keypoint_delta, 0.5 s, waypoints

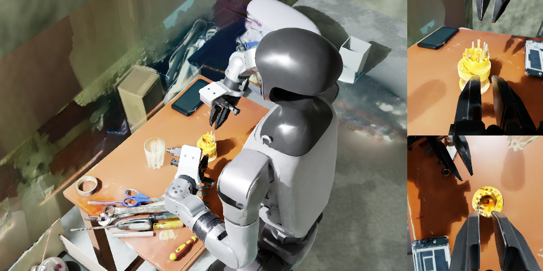R 20 932 853, -37 87 -32, -66 0 76, 13. L -9 981 790, 36 22 91, 93 0 -37, 12. Camera 1049, -1 75 66, 100 1 0

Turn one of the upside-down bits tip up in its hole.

R476491472534522535541522528 L500500500496500501504500498
